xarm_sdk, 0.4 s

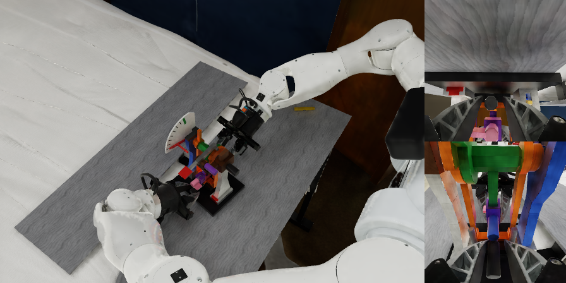R 430 -56 217, 16 88 -45, 99 -17 1, 27. L 448 50 179, -14 -83 -53, 99 -17 0, 26. Camera 108 450 1038, 36 -52 -78, -82 -57 0
right.set_servo_cartesian([430.0, -56.4, 216.9, 178.5, -63.0, 81.4])
right.set_gripper_position(277)
left.set_servo_cartesian([448.2, 49.8, 179.0, -179.7, 57.9, 80.5])
left.set_gripper_position(271)

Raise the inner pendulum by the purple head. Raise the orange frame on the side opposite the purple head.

right.set_servo_cartesian([429.4, -56.7, 217.2, 177.8, -62.7, 82.1])
right.set_gripper_position(0)
left.set_servo_cartesian([446.9, 49.1, 178.6, -179.6, 57.9, 80.4])
left.set_gripper_position(0)
